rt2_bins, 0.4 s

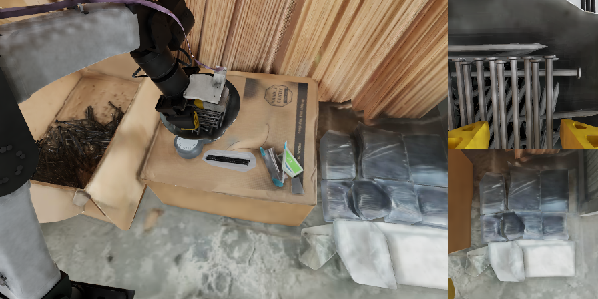R 271 -348 491, 46 2 -89, 3 -100 -1, 94. L 390 140 265, 0 -31 -95, -99 12 -4, 44. Camera 63 5 735, 46 12 -88, 14 -99 -6

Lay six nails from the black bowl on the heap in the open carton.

0 128 128 128 128 128 128 0 124 128 131 127 133 128 148
